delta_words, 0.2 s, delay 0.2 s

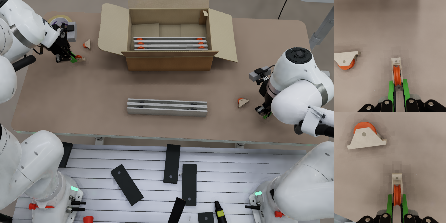R 375 995 468, 3 100 -5, 88 0 47, 13. L -388 986 717, 37 93 4, 13 0 -99, 13. Camera 1026, 0 90 43, 100 0 0

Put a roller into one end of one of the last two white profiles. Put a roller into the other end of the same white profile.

R left 26 up 7 away 7 ccw 11 close 13 L right 40 up 3 near 50 cw 2 close 13
